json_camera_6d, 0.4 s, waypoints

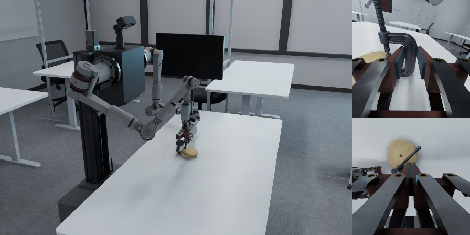R 57 103 1865, 1 94 34, -34 32 -88, 0. L 19 147 1934, -36 43 -83, -92 -30 25, 22. Camera 865, 0 -94 -34
{"right": {"position": [0.057, 0.103, 1.865], "rotation": [0.940, 0.109, -0.323, -0.341, 0.321, -0.883], "gripper": 0.000}, "left": {"position": [0.019, 0.147, 1.934], "rotation": [0.142, -0.852, -0.505, -0.922, -0.299, 0.246], "gripper": 0.022}}

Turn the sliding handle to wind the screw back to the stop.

{"right": {"position": [0.067, 0.105, 1.866], "rotation": [0.938, 0.109, -0.328, -0.346, 0.315, -0.884], "gripper": 0.000}, "left": {"position": [0.019, 0.147, 1.934], "rotation": [0.142, -0.852, -0.505, -0.922, -0.299, 0.246], "gripper": 0.000}}
